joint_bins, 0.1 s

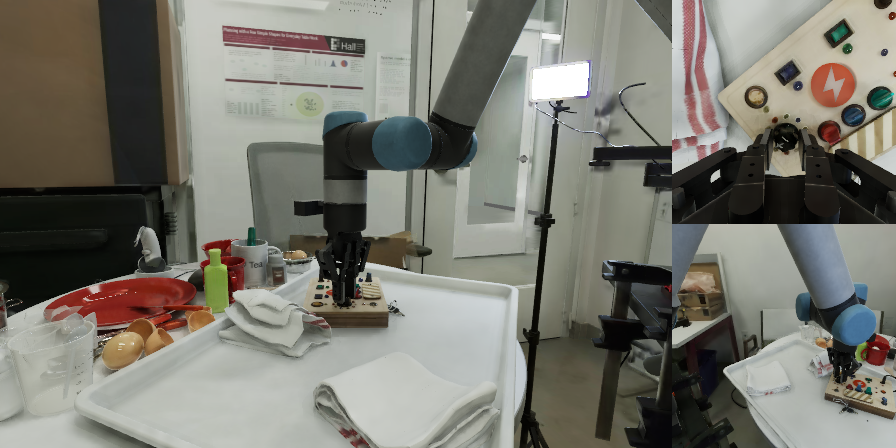R joints -209 -53 117 -152 -89 -14, 524 -130 63, -1 3 -100, -25 -97 -3, 23. Camera 270 493 296, 39 -90 -17, -92 -40 0

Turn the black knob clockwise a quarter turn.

128 128 128 128 128 168 41
